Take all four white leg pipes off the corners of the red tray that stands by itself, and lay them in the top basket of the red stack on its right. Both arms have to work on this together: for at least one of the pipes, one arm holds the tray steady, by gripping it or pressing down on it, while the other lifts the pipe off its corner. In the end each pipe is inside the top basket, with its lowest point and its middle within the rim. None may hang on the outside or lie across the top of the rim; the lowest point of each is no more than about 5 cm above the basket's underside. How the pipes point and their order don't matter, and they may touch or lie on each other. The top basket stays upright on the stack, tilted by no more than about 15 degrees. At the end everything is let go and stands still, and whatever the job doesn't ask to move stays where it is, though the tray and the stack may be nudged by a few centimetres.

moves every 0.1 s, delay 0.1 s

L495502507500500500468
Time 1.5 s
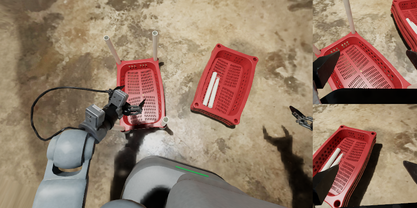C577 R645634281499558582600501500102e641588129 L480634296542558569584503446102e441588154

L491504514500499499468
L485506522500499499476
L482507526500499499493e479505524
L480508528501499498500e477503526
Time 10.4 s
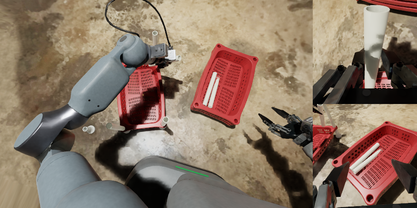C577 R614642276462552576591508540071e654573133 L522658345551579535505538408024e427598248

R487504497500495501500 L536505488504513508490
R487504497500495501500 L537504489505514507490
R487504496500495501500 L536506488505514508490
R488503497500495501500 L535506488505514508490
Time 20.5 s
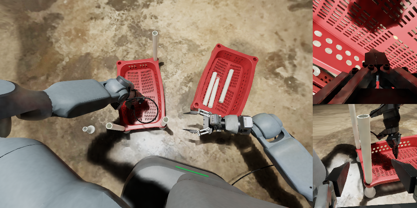C577 R528654266407535509511502599071e640617179 L484703307533593514432513572000e416563260

R488501500501497500500 L493520498
R487500500501496501500 L491522496
R493500500 L493513497
R495500501 L497511497
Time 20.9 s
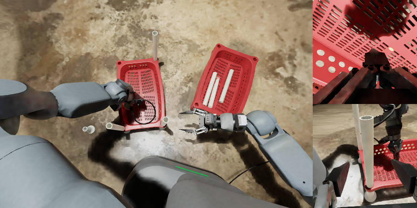C577 R524655266406534506506501600071e638618183 L482710307532594514432512572000e418565261

R494500500500498500500 L500512498
R493500500 L499513497
R495500501 L498510498e502509498
R496500500500499500500 L499508498e501508498
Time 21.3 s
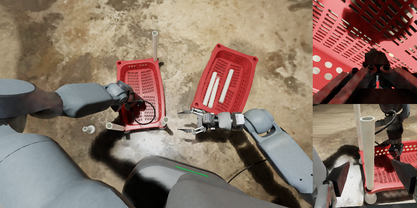C577 R522655266406534504504501600071e637619185 L481713307532594514432512572000e419568262

R496500501 L500508498
R497500501 L501508499
R496500500500499500500 L500508499
R497500500 L500506498
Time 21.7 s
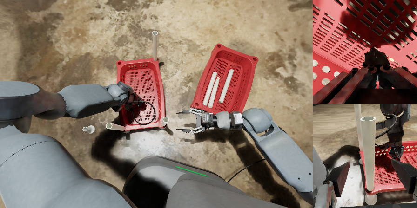C577 R521655266406534503503501600071e636619185 L481716307532594514432512572000e420570262

R498500500 L499504498
L500502498
L500502498
L500502498
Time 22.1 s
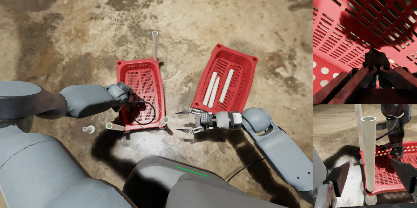C577 R521655266406535502503500600071e635620186 L481717307532594514432512572000e420571262

L500502498
L500502498
L500502498
L500502498
R493502501 L500502498
R486504501 L500503498
R480506501 L500503498
R477508501 L499503497
R479507501 L499503497
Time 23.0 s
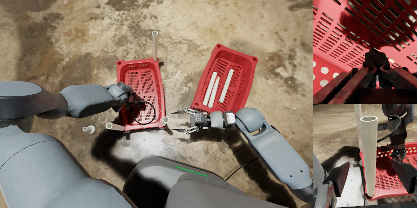C577 R515657266406535502503500600071e632622187 L481717307532594515432512572000e420571262

R482506501 L499503497
R488505501 L499503497
R491504501 L499503497
R496502501500500500460 L499503497
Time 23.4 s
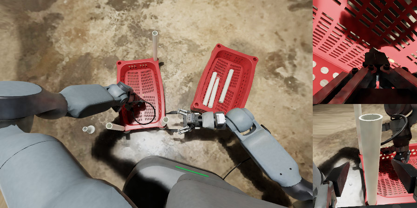C577 R508660266406534502502501600071e628624189 L481717307532593515432512572000e420571262

R499500501500500500460 L499503497
R500500501500500500460 L499503497
R500500501500500500460 L499503497
R500500501500500500470 L499503497
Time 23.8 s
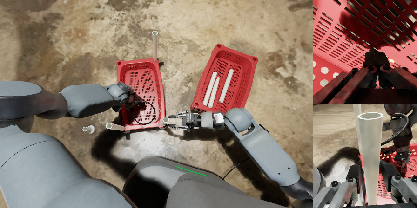C577 R507660266406534502502501600028e627624189 L481717307532593515432512572000e420571262

R500499501500500500475 L499503497
R500499500500500500475 L499503497
R500499500500500500475 L499503497
R500487500 L499503497
R500478500 L499503497
R501474501 L499503497
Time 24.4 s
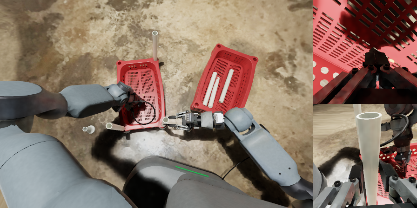C577 R507658266406535502502502600025e627624190 L481717307532593515432512572000e420571262

R501479501 L499503497
R501483501 L499503497
R500485501 L499503497
R501487501 L499503497
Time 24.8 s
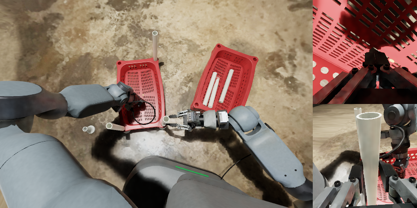C577 R507651266406535502502501600025e628623190 L481717307532593515432512572000e420571262

R501489501 L499503497
R501491501 L499503497
R501492501 L499503497
R501491501 L499503497
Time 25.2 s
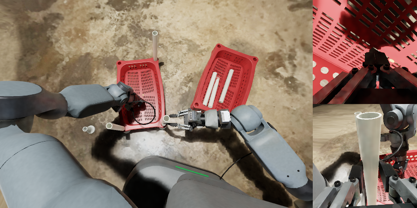C577 R507647266406535502502501600025e629623190 L481717307532593515432512572000e420571262

R501491501 L499503497
R501493501 L499503497
R501496501 L499503497
R501498501 L499503497
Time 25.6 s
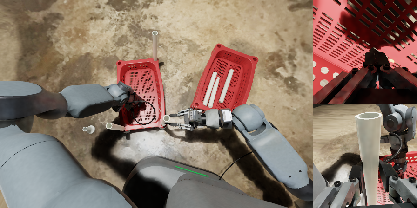C577 R507645266406535502502501600025e629623191 L481717307532593515432512572000e420571262

R501498501 L499503497
L499503497
L499503497
L499503497
L499503497
L499503497
R508501503504498497490 L499503497
R517502506507496493490 L499503497
R526502511510495489490 L499495497
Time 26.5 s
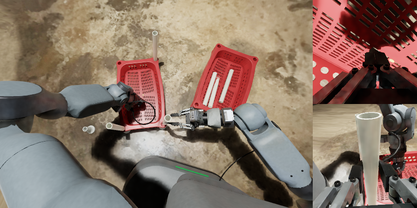C577 R510645267407537501500498600025e631622192 L481717307532593515432512572000e420570262

R530502512511494487490 L499487496
R531503513511494487490 L498474497500501500540
R529503512511494488490 L498465498501501499540
R519502507507496492490 L500473500501501499540
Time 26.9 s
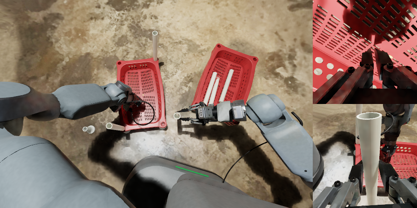C577 R522647272415553501491483598025e638617199 L480710305532594514432512572016e417566260

R520502508507495492490 L496475497500501499540
R526505509509494489490 L489472494501501498531
R519503509507497492490 L489480497501500499519
R518504507506496492490 L489482494501501498506
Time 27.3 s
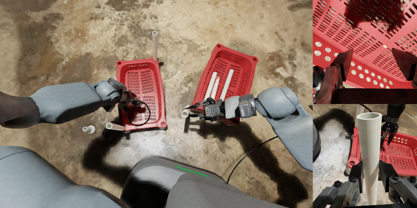C577 R531648276423563502482474595025e644612203 L476700304533593515433512573066e412558253

R524508508508494489490 L484478491502501497500
R519505509506496492490e514484510 L482484494
R517506506505496493490e514484509 L485486492501501498500
R523511508506495491490 L482482490501502497500
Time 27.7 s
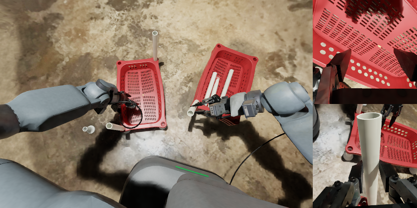C577 R539650279430572504473469591025e648607207 L470693302535592516433512574069e407552246

R528514511507495489490 L470481488502500498500
R528515511507495489490 L474482487502500498500
R527516509506495490490 L474483485502501498500
R527516509506495490490e511484508 L474484484502501498500
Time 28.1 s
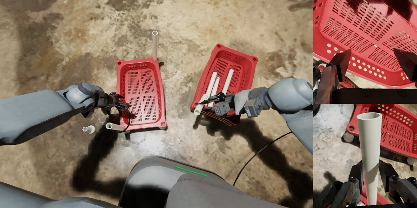C577 R550655283441580507461464585025e652602210 L460686298538590519435512575069e404544237

R527518510505495489490e511483509 L472485482502500498500
R528518511505494489490 L473485482502500498500
R528519510505494489490 L473485480502501498500
R529520510505495489490 L475485480503501498500e501476487
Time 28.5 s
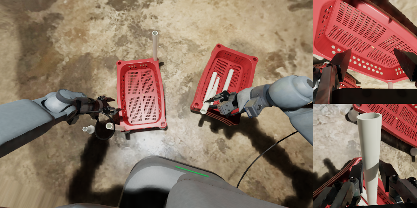C577 R561661288453588510449464578025e655597212 L449679292542588522436511576069e403536228

R528520509504494489490 L475485478503500498500e502475489
R529520509504494489490e505488508 L476485476502500499500
R529520510504494489490e505488509 L479485475503500498500
R530521511504494488490 L483485474503500498500
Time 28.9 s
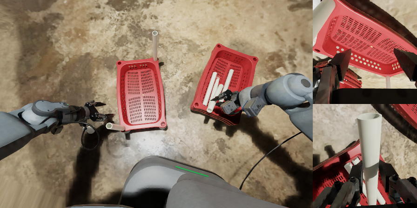C577 R573669292466593513437468571025e657594215 L440672284544586527436509577069e403527222

R529521511503494488490 L486486471503499499500
R527521510503494489490 L490486472503499498500
R528521510503494488490 L494486470503499498500
R528521509503494488490 L495486471503499498500e506481492
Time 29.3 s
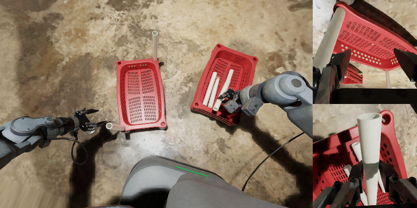C577 R585676297481597516426475563025e657591218 L434666274546583532436506576069e405520216

R527520509502494488490e499493512 L499486471503498497500e506482492
R528520509502494487490e498493513 L501486471503498498500
R529520511502493487490 L505486473504498498500
R528521509501494487490 L510485475504497497500
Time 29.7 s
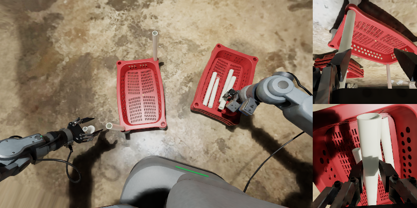C577 R596684301497598519418487555025e656590221 L434659264548579538434503575069e407513211

R529521509501494486490 L514485478504497496500e505493472
R527520508501494486490 L516486482505497496500e505496467
R517514504500497491490 L513491492504497497500
R514512503500497493490 L513492494503497497500
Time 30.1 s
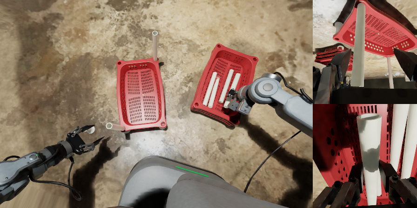C577 R607691305513597521412501548025e654590225 L438654256549575545431501572069e409510202

R516511505500496492490 L513491495504498497500e505502472
R516512504500497492490 L513492494503498498500e506504465
R513510504500498494490e496496509 L511493498503498498500
R511508502500498495490e498495509 L512494499503499498500
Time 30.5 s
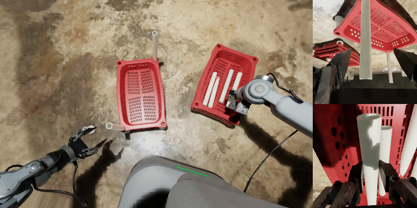C577 R612694307522595523411510544025e652591227 L442651254549571550429500570069e411511192

R509506503500498495490 L508496499502499498500e506507473
R506505502500498496490 L507496499e507509467
R506505502500499497490 L506496502502498499500
R507505501500499497490 L507496501
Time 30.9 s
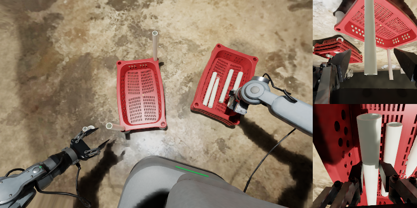C577 R615696308527594523411515542025e651590230 L445649254550569552428500569069e413513183

R506505501500499497490 L507497499501499499500e507508477
R505505501500498497490 L506497499502499499500e509511472
R504503501 L504497501
R501502500 L503499500
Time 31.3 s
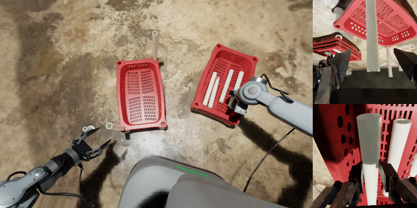C577 R617698309530592524410518541025e650590230 L447648254549567555427499568069e415515176

Le502504493
Le502504494
hold
hold
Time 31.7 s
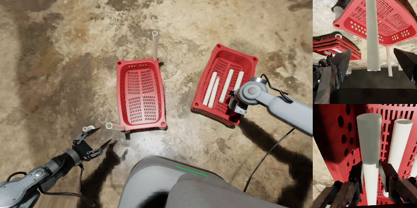C577 R618698309530592524410518540025e650590231 L447648254550567555426499568069e416516174

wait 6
R500506501 L503504505
R500511502 L505509511
R501516500 L509513515
R501519499 L511516516e492523502
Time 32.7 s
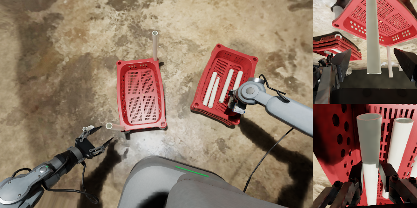C577 R617700310530592525410518540025e649591231 L449650257550567555427499568069e415519175

R501518498 L510515514e494523499
R500516498 L509512513
R501512498 L506509509
R500509498 L504507506
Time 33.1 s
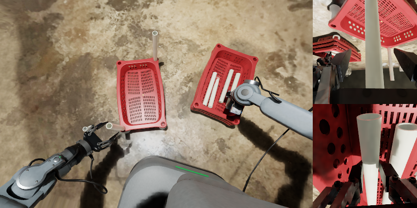C577 R617706310530592525410518540025e647593232 L453656262550567555427499568069e412526176

R501505498500501500515 L501504503500500500460
R500503498500501500515 L499502501500500500460
R500501498500500500513 L498501500499500500460
R500501499500500500505 L499501500500500500460
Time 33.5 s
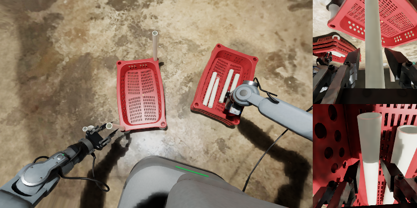C577 R618708310530592525411518541036e646594232 L454657263550567555427499568034e411528177

R499501498 L499500500500500500471
R499501498 L499500500500500500475
R499501498 L499501500500500500475
R499501498 L498501501500500501475
R499489498 L499491501
R500477498 L499482501
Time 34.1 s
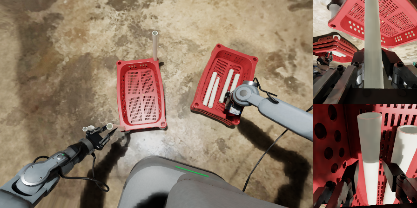C577 R618708310530592524411519541039e646594232 L454656263550567555427499568025e411527177

R500468503 L499475500
R499465504 L499474500
R498478503 L499484500
R499491503 L500494501
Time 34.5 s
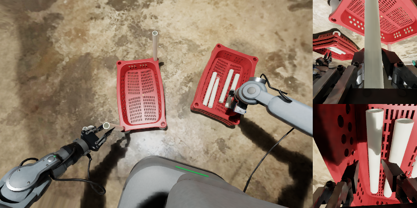C577 R618697309530592524411519541039e650590231 L454648262550567555427499568025e414521174

hold
hold
hold
hold
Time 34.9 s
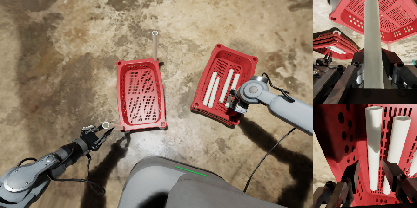C577 R618696310530592524410518541039e650589231 L454647263550567555427499568025e415520174

R497494502500500500530 L508501504496498496490
R495489504501500501530 L516501509493496492490
R491484508503499502522 L526500514491496489490
R491482508504499502506 L529501516489495488490
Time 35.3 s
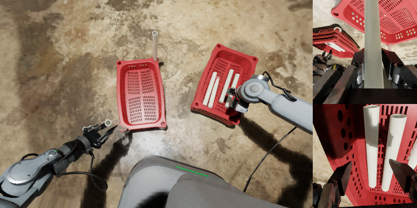C577 R616693311529592525410517541066e651589231 L458647265553567552424510564025e413521177

R493483507504500501500 L532502518488495487490e484510532
R495484507504500501500 L532503518488495487490e484511536
R497487505503500502500e507489500 L532505516488495487490
R500488504503500502500e508488499 L531507516487494487490
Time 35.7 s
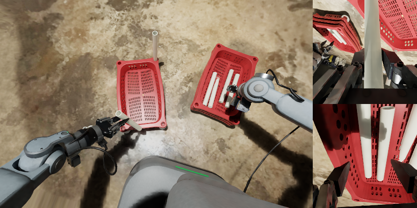C577 R614687313527591530410513541069e653587230 L470648272561565545423536553025e407526189

R502490503504499502500 L530508516487494488490
R501492502504499502500 L530508516488494488490
R502493501503500502500 L530509517488493488490e492516541
R502493502503500503500 L530510516488492489490e494515544
